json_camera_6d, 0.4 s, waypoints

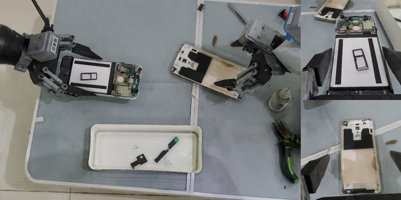R 141 -68 890, -58 3 82, 41 -85 32, 88. L -103 -45 878, 85 27 45, -11 93 -35, 72. Camera 872, 1 -34 -94
{"right": {"position": [0.141, -0.068, 0.890], "rotation": [-0.707, -0.520, -0.480, 0.408, -0.854, 0.324], "gripper": 0.088}, "left": {"position": [-0.103, -0.045, 0.878], "rotation": [0.511, -0.245, -0.824, -0.115, 0.930, -0.348], "gripper": 0.072}}

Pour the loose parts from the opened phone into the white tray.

{"right": {"position": [0.141, -0.068, 0.890], "rotation": [-0.706, -0.519, -0.481, 0.407, -0.854, 0.324], "gripper": 0.088}, "left": {"position": [-0.100, -0.036, 0.872], "rotation": [0.504, -0.217, -0.836, -0.164, 0.926, -0.339], "gripper": 0.053}}
